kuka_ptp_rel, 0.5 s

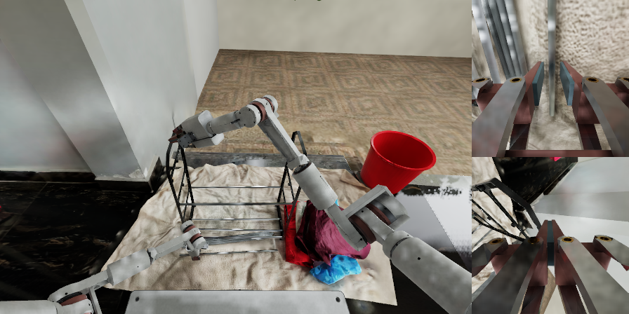R joints 153 -102 -125 -69 42 71 -101, 642 197 598, 43 70 -57, 29 49 82, 0. L joints -103 -92 143 -57 -4 64 36, 519 175 26, 11 1 -99, -99 -5 -11, 21. Torso joints 106. Base. Camera 113 1 1051, 71 0 -71, 0 -100 0

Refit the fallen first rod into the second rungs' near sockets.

L: PTP_REL {A1 1.02, A2 1.88, A3 0.25, A4 -7.19, A5 -0.16, A6 5.07, A7 -0.52}
L: GRIP(21.9)
